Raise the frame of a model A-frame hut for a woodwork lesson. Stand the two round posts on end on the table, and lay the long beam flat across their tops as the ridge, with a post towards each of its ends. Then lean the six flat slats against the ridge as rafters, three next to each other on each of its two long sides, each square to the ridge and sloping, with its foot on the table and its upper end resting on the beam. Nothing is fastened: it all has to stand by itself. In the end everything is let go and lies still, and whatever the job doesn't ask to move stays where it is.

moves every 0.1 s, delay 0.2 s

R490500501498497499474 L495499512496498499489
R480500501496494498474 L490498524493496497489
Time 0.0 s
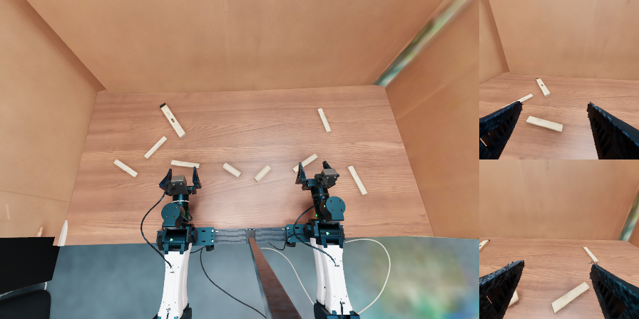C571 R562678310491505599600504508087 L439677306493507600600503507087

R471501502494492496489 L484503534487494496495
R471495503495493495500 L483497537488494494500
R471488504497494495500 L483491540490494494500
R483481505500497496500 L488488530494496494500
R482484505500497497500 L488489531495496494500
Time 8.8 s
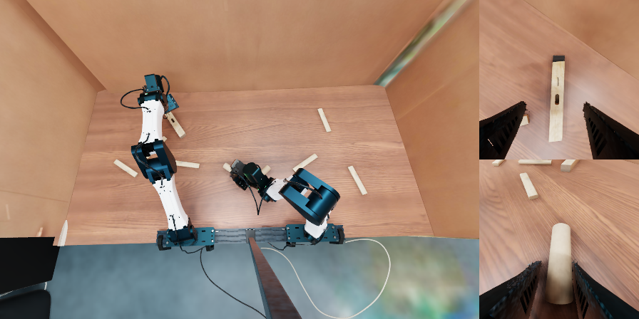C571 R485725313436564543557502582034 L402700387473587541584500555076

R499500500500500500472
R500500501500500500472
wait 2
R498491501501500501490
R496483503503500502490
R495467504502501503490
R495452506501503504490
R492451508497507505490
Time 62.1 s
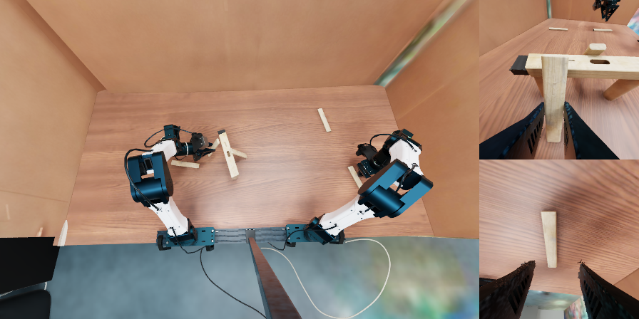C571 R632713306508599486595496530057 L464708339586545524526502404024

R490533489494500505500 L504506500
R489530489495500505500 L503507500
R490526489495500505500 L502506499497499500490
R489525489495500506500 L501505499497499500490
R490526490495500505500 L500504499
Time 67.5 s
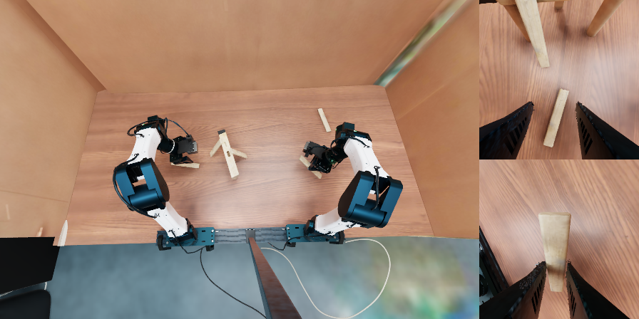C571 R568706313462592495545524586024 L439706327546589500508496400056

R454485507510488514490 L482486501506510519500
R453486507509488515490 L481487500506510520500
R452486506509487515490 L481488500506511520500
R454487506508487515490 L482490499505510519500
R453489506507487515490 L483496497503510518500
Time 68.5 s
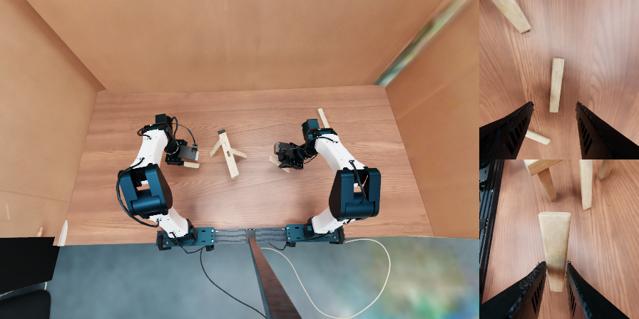C571 R535704316441580488506518598024 L429709323507600496489497401056

R454486512508487516490 L495498500502504505500
R452487512508487517490 L497494500502503504500
R454487511508487516490 L498493501502503503500
R457489508506489515490 L498493501502503503500
R463491507506491513490 L498493501502503502500
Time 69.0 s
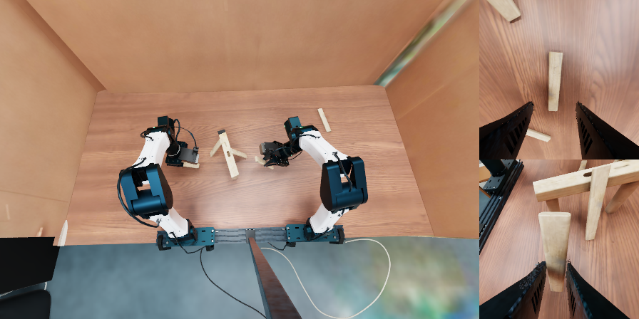C571 R519705318433572481485512598024 L428712323502600496487496401056

R467492506505493512490 L499493501502503502500
R472492505504495510490 L499493502503502502500
R476490505503496509490 L499494502503502501500
R479490505502497508490 L499496501
R482491505502498507490
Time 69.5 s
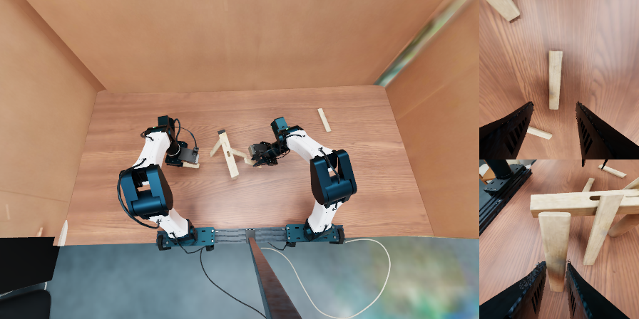C571 R507708319429567477474506596024 L427711323500600497485497401056

R484492504502499507490
R485492504501500506490
R486494501500500505490
R486496499499500505490
R489495499498500505490
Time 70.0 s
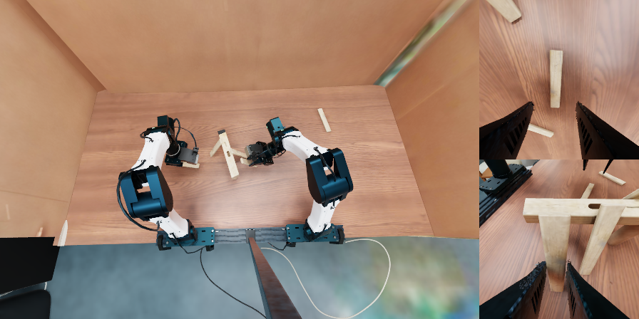C571 R503709320428566477471502596024 L427710323500600498484498401056

R492494497497500504490
R494494498497500504490
R494492498498500504490
R494492498498500504490
R494491498499500504490
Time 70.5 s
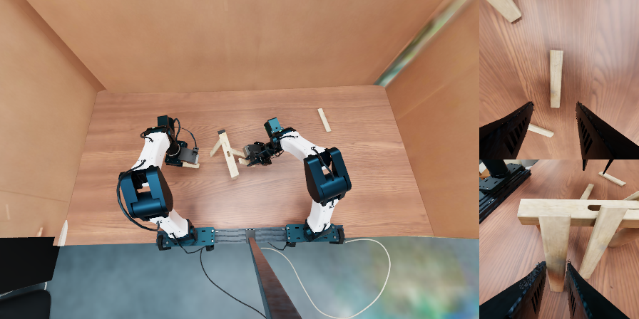C571 R501710320428565477471501596024 L427710323500600498484498401056

R495492499499500504490
R496494500
R498495501
R499496501
R499497501
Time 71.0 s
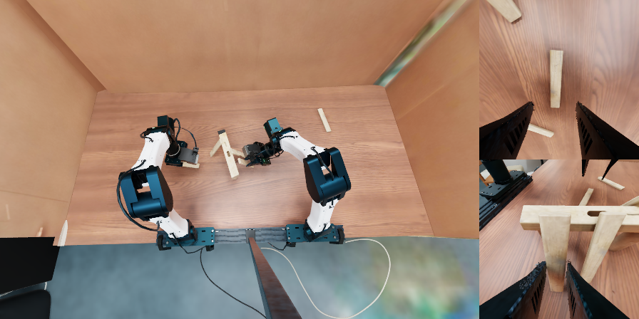C571 R500709319426563476471502596024 L427710323500600498484498401056

R499498501
R500498501
R500498501
R500498501
R500498501
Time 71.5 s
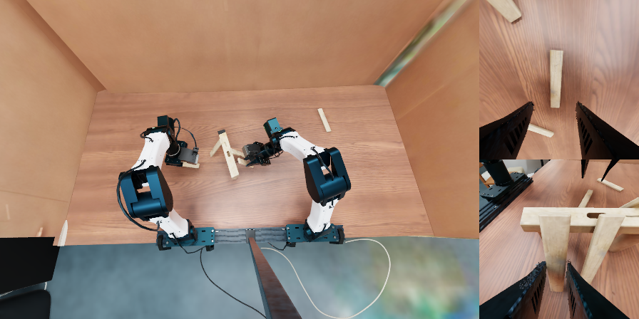C571 R500708319425562476471502596024 L427710323500600498484498401056

R500498501
R500498501
R500498501
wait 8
R497503500 L501513500
R495506499 L501525501
R494508497 L501531498
R496509496 L501529496496500500500
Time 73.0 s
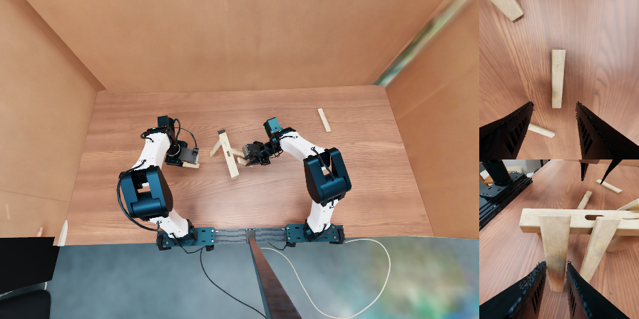C571 R499708320425562477471500596024 L427712324499600501484501401056

R498512494497501498490 L501529495495500499500
R499514494496501498490 L501527495495500500500
R500515492495501497490 L501524495496500500500
R500516492495501497490 L501522494495500500500
R502516492495501497490 L501518494495500499500
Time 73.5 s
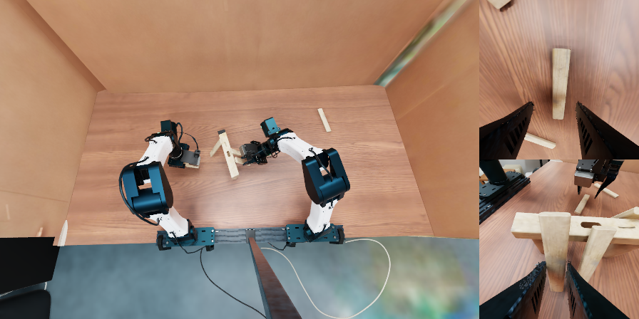C571 R496707321424561478470497595024 L427719325499600503484502401056

R503516492495501497490 L501518495496500500500
R504516493495501497490 L501518495496499500500
R504515493495500497490 L501519494496500500500
R504515493495500497490 L501520494495500499500
R504515493496500497490 L501517494495500499500
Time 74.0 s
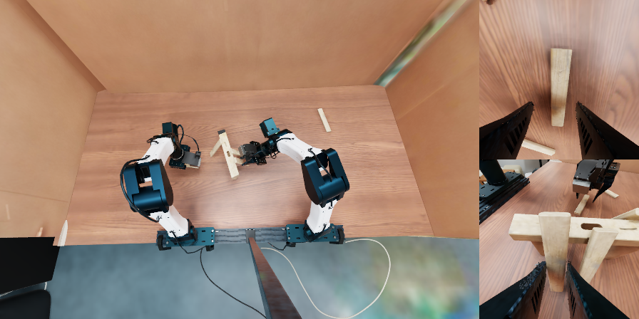C571 R495708321424561479471497596024 L427723325499600503484503401056

R504515493496500497490 L501514495496500500500
R503513494496500497490 L501512495496500500500
R502509497497500498490 L501511495496500500500
R501504498 L501510495496500500500
L501510495496500500500
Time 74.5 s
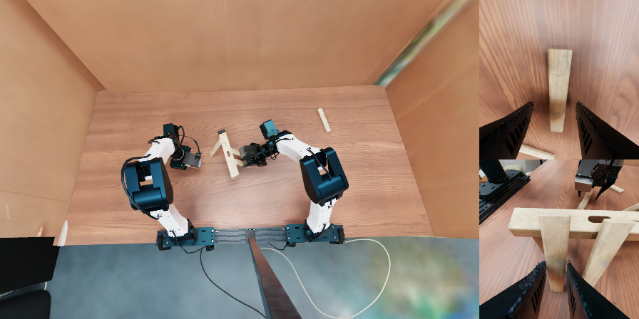C571 R496710319425562477471500596024 L427725325499600502484502401056

L501508496497500500500
L500505497
L500502499
hold
hold
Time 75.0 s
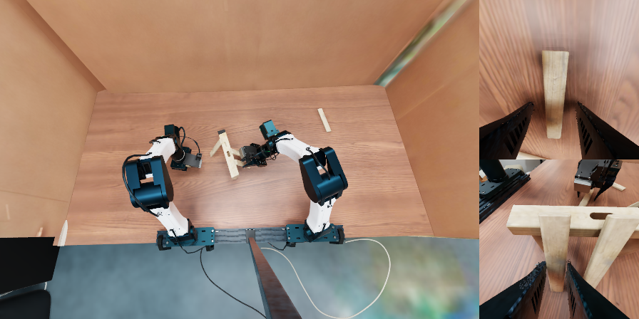C571 R496711319425562477471501596024 L427727324500600499484499401056

hold
hold
R500500500501500500526 L499500500500499500460
R500500500501500500526 L499500500500499500460
R500500500500500500520 L500500500500499500465
L499500500500499500477
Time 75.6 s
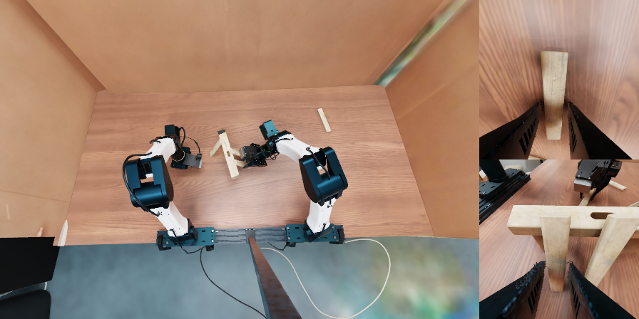C571 R496711319425562476471501596029 L427727324500600499484499401035

L499500500500500500477
L500500500500500500477
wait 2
R501493500502500500500 L499492503502500500490
R503486500503501499500 L499484505504500501490
R507471500507502499500 L500467507506499499490
R510455502511503498500 L502451508507498497490
R519452511511507499508 L509447510509496491490
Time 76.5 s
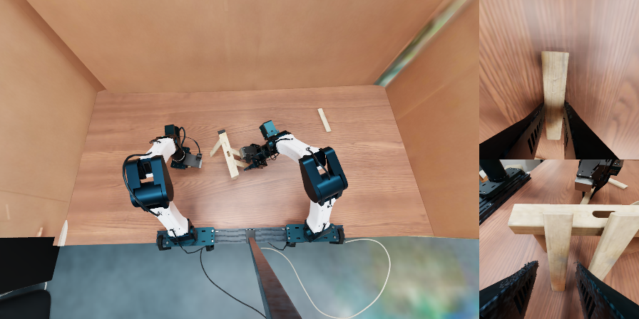C571 R497711318426563476471502596049 L427727323500600498484498401023

R527459519509512498508 L516452513511495485490
R526475519505512498500 L515466509509495485490
R530483521502514498500 L516473505507494483490
R533486522501516498500 L518473504507493482490
R536486524501517498500 L519472503507493481490
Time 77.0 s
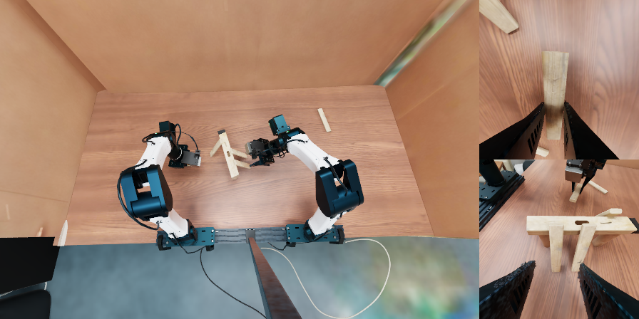C571 R504699321426567488480495598056 L432716321510599500488501401023

R538486524500518498500 L521472502508493480490
R539486524500518498500 L523475499507493479490
R538487524500518498500 L524477496505493479490
R538486526501518498500 L525479493504493478490
R539485527501518498500 L525479493504493478490
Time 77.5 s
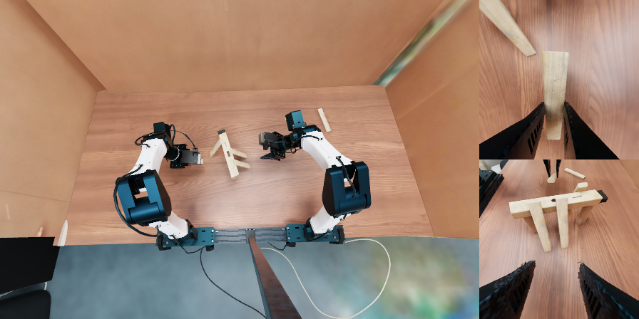C571 R518699330427569501501499600056 L438710321530595505496506400023

R538483527502518499500 L524479493504493479490
R538482530503518498500 L525479494504493478490
R539482532503519498500 L526479494505493478490
R538482533503518498500 L525480495505493478490
R540485533503519498500 L525479496505493478490
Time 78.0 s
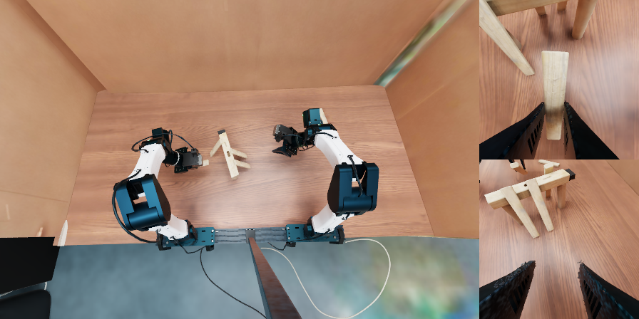C571 R533699337431571514524504597056 L446708316550586507505505400023

R541488534502519497500 L524480497505492478490
R540491533501518497500 L523480496505492478490
R541494533501519497500 L524481495505492478490
R542495533500519497500 L524481496505492477490
R542494532500519497500 L523482495504493478490
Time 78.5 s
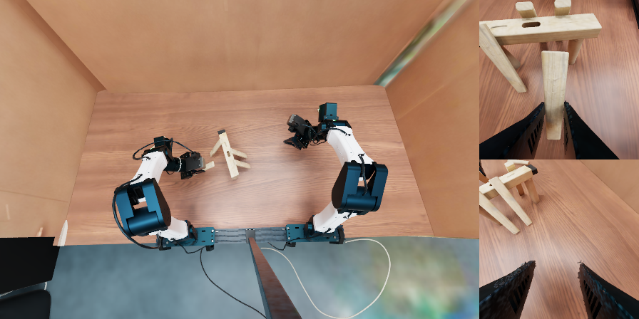C571 R547697347438573528545504589056 L455706312568573512514503401023

R543494532500519497500 L525485496504493478490
R544495532501520497500 L526488498504494479490
R543495532501519497500 L527490496502494480490
R544496531500520497500 L526492497500496484490
R545496532500520497500 L524494499499498488490
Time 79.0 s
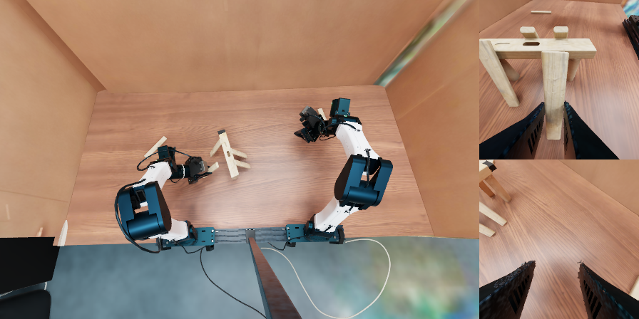C571 R561698356448576538564506576056 L463707311580556522524504403023

R545496531501519497500 L521495501499499490490
R546496531501520497500 L514494500499499492490
R547497531501520497500 L509494497497499493490
R545496531501520496500 L506493498498500495490
R546498530500520496500 L505492499500501495490
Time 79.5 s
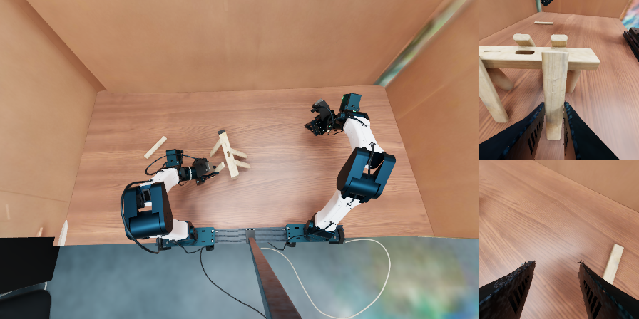C571 R574700364458579545578506562057 L469709311583550525527503404023

R548498530500521496500 L505492499501501496490
R547498528500520496500 L504492499502501496490
R544501524500519497500 L504493499502501497490
R538502521501516497500 L503494500502501498490
R532502518501514497500 L501495500
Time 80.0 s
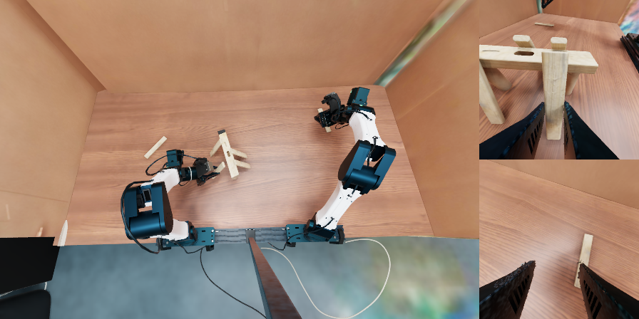C571 R590703375473581551591505541057 L470708311584548524528499404023

R529500516501512497500 L500496501
R526497516502510497500 L500497501
R523494514503508497500
R520495510503507497500
R518497509503506498500
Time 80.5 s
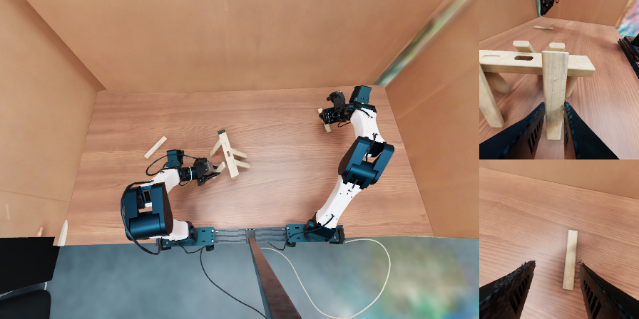C571 R597707379480583552596505529057 L471707311585546524527500404023

R517499510503505498500
R517501509503505498500
R517501510503505497500
R516497509503504497500
R514496507503504498500
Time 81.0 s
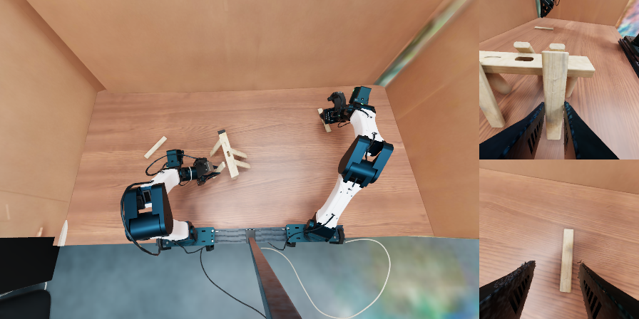C571 R599710381482584552597505525057 L471707311585546524527500404023

R514494507503503498500
R513493507503503498500
R513493507503503498500
R513493507503503498500
R511493506503503498500
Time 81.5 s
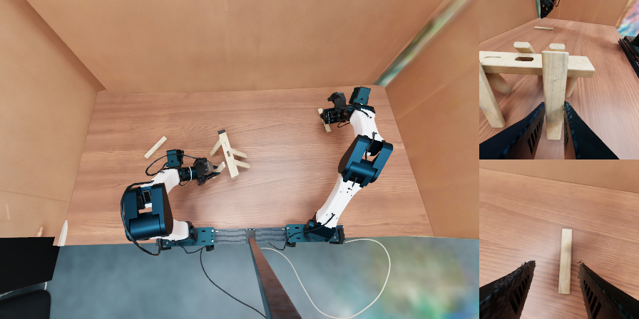C571 R599711381483584552597505524057 L471707311585546524527500404023

R507495504502502498500
R503497503
R501498502
hold
hold
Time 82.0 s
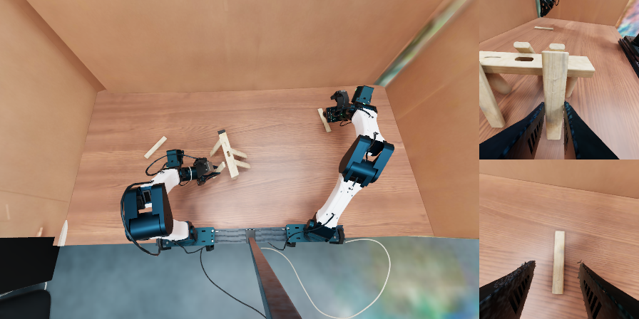C571 R603709382486583555598502522057 L471707311585546524527500404023

hold
R499511500 L503505502
R500521500 L508509504
R498532497 L509512502
R496539492496500502500 L508515498494499499490
R496536489495500503500 L505515497492498499490
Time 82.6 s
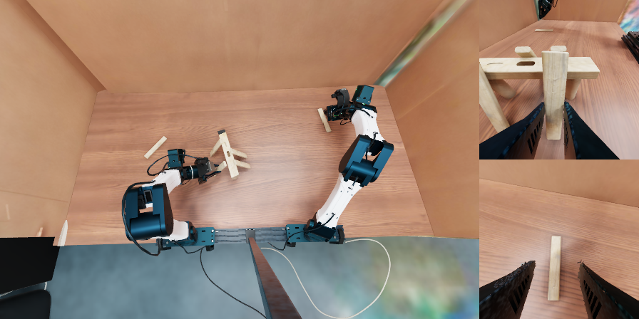C571 R604709385488580558598499521057 L472707313585545526526507404024

R495531489495500502500 L502512496492498499490
R496525490496500502500 L500509497493498499490
R496524491496500502500 L500508497494499499490
R496524490496499502500 L500508497495499499490
R495521490496499502500 L500507498495499499490
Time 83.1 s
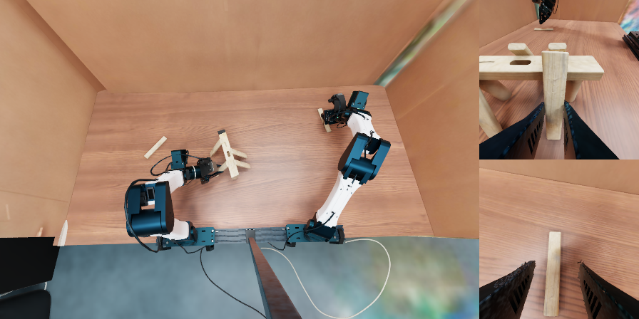C571 R604718385488581558598500521057 L474709313585545526526505404023

R495520490496499502500 L500505498496499499490
R496519490497499502500 L500502499
R496521490497499502500
R495522489496499502500
R495520489496499502500
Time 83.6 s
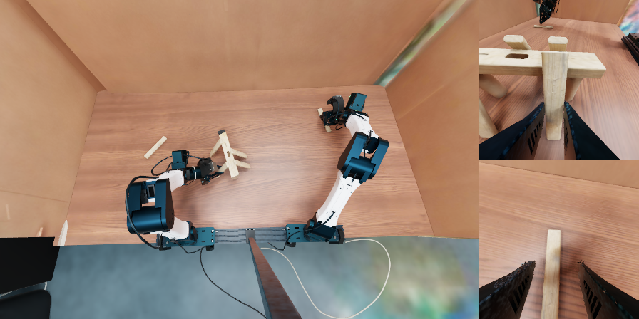C571 R604721386488581558598500521057 L474710312586546524527501404024

R495516489496499502500
R495513490497499502500
R496512490497499502500
R496512490497499502500
R495512490496499502500
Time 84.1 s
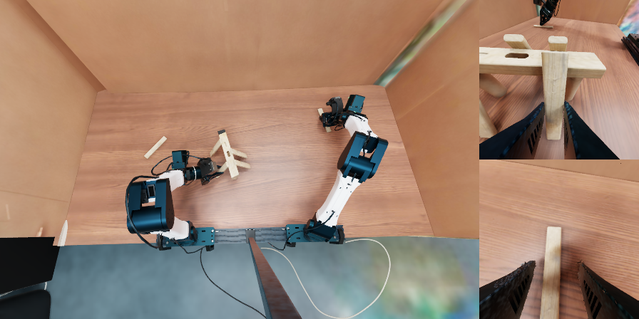C571 R604724385488581557598500521057 L474711312586546524527500404024

R496509492497499501500
R497505495
R498503497
hold
hold
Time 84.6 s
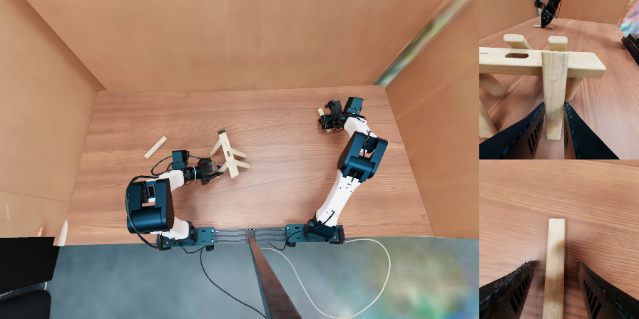C571 R603726383487582555598502521057 L474711312586546524527500404024

hold
R499500499500500501460 L500500500501500500526
R499499500500500501460 L500500500500500500526
R499499500500500500466 L500500500500500500520
R500499500500500500477
R500499500500500500478
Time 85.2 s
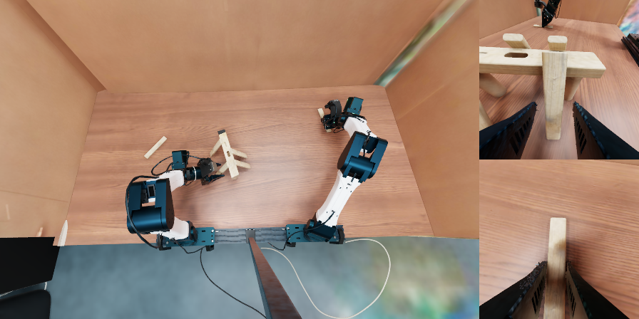C571 R603727383486583555598502522023 L474711312586546524527500404048

R500499500500500500478
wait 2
R501493502502500500490 L498492500501499498500
R501486503503500499490 L495484499501498495500
R499471504503501499490 L489470499501496493500
R497456504504502499490 L481458501502494491500
R487449502502506500490 L472460511503494497508
R478445504501510501490 L465466522503494505508
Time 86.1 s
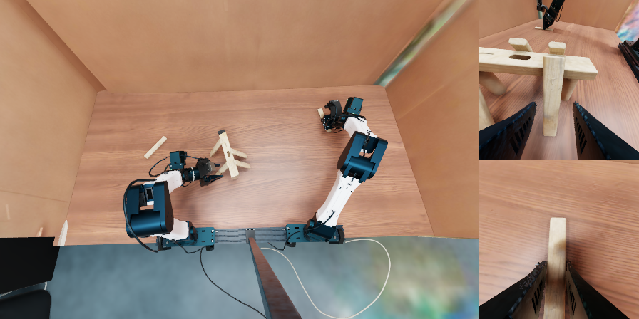C571 R603727383486583554598502522023 L473708311587544524529496404048

R478449505501511501490 L468474525507496509500
R473456504499513502490 L464483526506496514500
R472463500497515502490 L460490524501496517500
R475465500497516502490 L459493525500496518500
R473462501498517501490 L456499524498496519500
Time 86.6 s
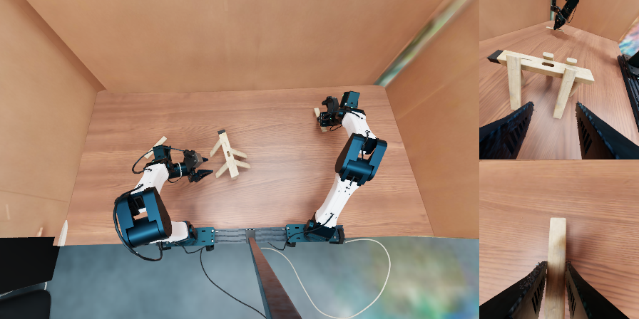C571 R593718378484587546599511512023 L461697315584547529539487409056

R472461501498518502490 L454501523496495520500
R474461503498517501490 L456501522495495519500
R473461504499518502490 L455501521494495520500
R472460506500518502490 L453502521493495520500
R474460506500517501490 L454502520493494519500
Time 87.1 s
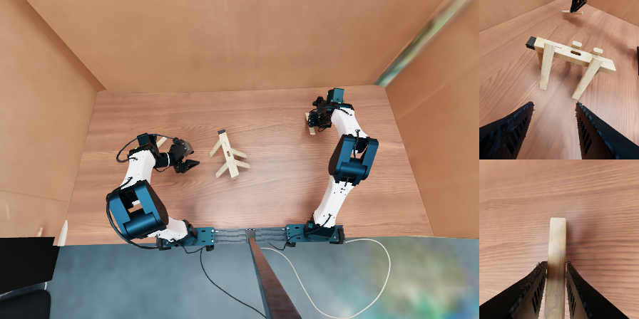C571 R579716372485593533598518493024 L446695323571564530547487413056

R472459506500517502490 L453503519492494519500
R471460506500518502490 L451504519491493519500
R472463506501517502490 L453504518492493518500
R470466505500518502490 L452504517491492518500
R468468503499518503490 L451504517490491519500
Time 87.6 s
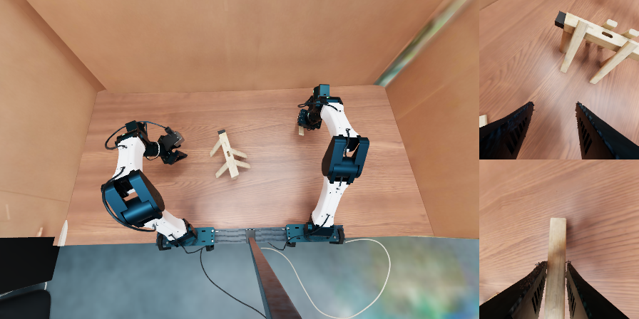C571 R566712368484596522594522473024 L431696331555579526555489417056

R470470504499517502490 L452503517490492518500
R469473504499517503490 L451505516490491518500
R467477502497517504490 L449505517490491519500
R468482501497516504490 L451505515490491518500
R465486501496517505490 L450506515490491519500
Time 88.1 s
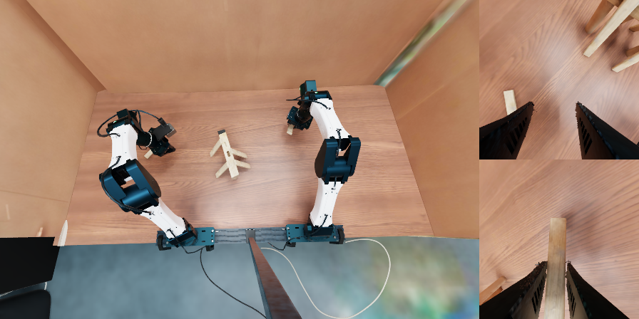C571 R553706364483597514586522454024 L416698338538591519563490423056

R462490499494517506490 L448507515490491519500
R464492498493516506490 L451507513490491518500
R460492498493517507490 L451511512490491519500
R458492497492518507490 L450514513490491519500
R462492498494516506490 L457512510492492517500
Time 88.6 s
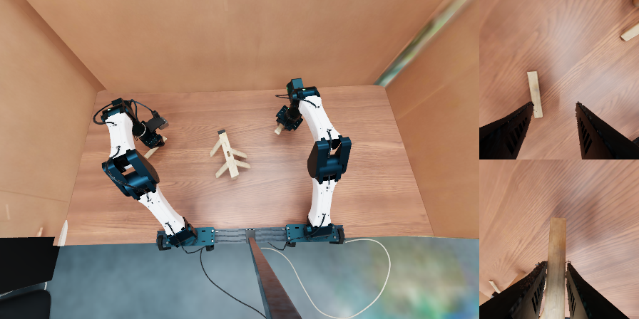C571 R540703361479598506575520437024 L401702346519598509571492430056

R460493497494516507490 L466514505494493513500
R458493495492517507490 L474513501495495510500
R463493496493515506490 L479509500497496508500
R460494496492516507490 L483505499498497506500
R457495495491517508490 L486500498499497505500
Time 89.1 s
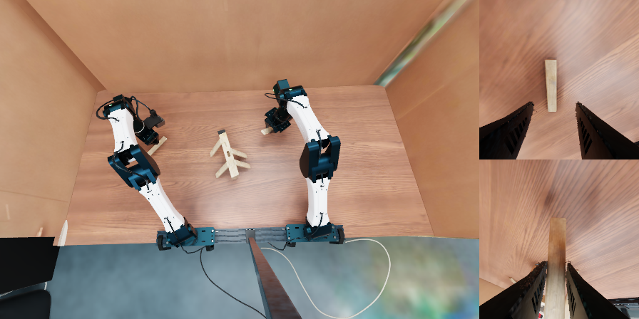C571 R525703356472596498560516422024 L391709349506600501576496435056

R462495496493515507490 L487499498499498505500
R459496493492515507490 L487498499499498504500
R457496492491516507490 L488499499500498504500
R462497494492515507490 L488499500500498504500
R464501496493513506490 L491499498499498503500
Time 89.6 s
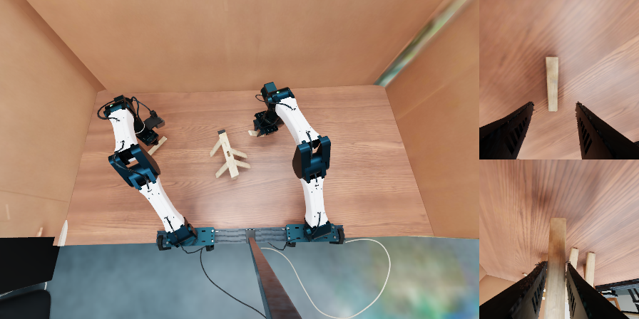C571 R513702353464593492547511412024 L391710349504600499576496435056

R468503497494511505490 L494499499
R471507496495509504490 L497499500
R474507496496508503490
R480507495496506502490
R484507495496505501490
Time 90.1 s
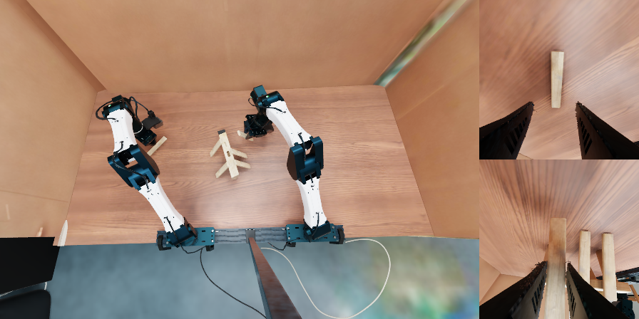C571 R499703350455589489532505405024 L388710349501600499577499437056

R487508497498503500490
R488510497
R488511497
R488510497499501500490
R488510497
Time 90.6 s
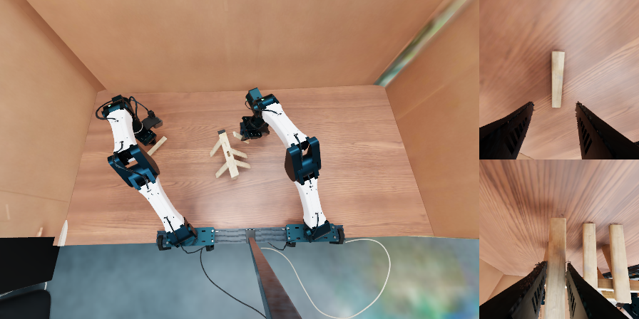C571 R495705349454588489528502404024 L387710349501600499577499437056

R491508497
R493506497
R494505498
R494504499
R494503499
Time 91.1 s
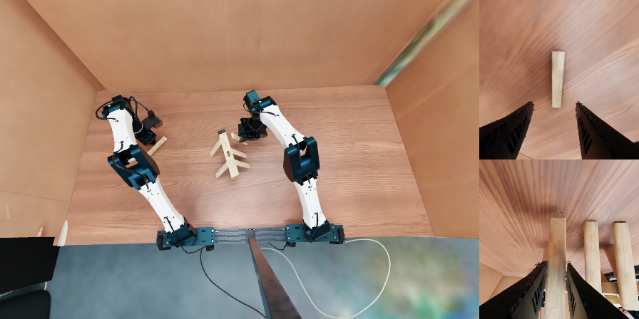C571 R493707348453588488527501404024 L387710349501600499577499437056

R495503499
R496503499
R498503500
R500502500
R500501501
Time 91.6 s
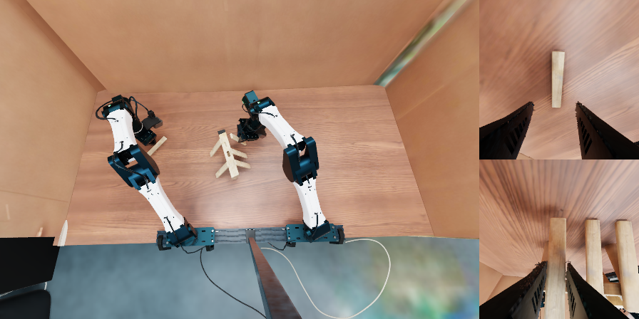C571 R492707348453588488527501404024 L387710349501600499577499437056

hold
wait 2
R497503500 L500514500
R495505499 L500525500
R494507498 L502533495
R496508497 L504531491496500498500
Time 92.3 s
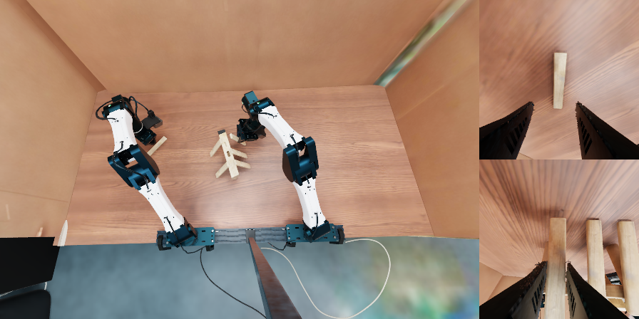C571 R491708348453588489527502404024 L387711350500600501577501437056

R497508497 L503527492497500498500
R497508498 L503523493
R497507498 L503521493497500499500
R498506498 L504519493497500498500
R500505498 L504516493497500498500
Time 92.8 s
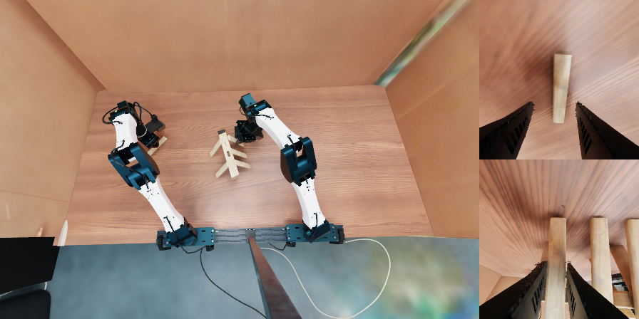C571 R488710347453587489527502404024 L387720350500600501578501437056

R501504499 L504515493497500499500
R501502500 L504515494
R501502500 L504516494
R501502500 L504517493497500499500
L505515493497501498500
